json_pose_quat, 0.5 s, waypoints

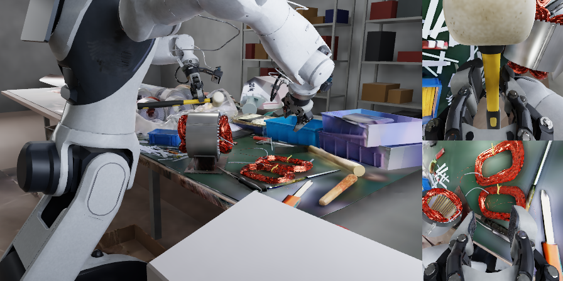R 395 -377 198, 49 52 -70, 16 -84 -52, 48. L 410 106 206, -4 -53 -85, -44 -75 49, 22. Camera -448 -1048 396, 60 76 -24, 79 -62 0
{"right": {"position": [0.395, -0.377, 0.198], "rotation": [0.283, -0.921, -0.007, -0.268], "gripper": 0.048}, "left": {"position": [0.410, 0.106, 0.206], "rotation": [0.272, 0.935, -0.222, 0.045], "gripper": 0.022}}

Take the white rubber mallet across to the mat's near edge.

{"right": {"position": [0.417, -0.238, 0.258], "rotation": [0.487, -0.834, 0.093, -0.242]}, "left": {"position": [0.464, 0.040, 0.260], "rotation": [0.487, 0.870, -0.039, 0.070], "gripper": 0.000}}
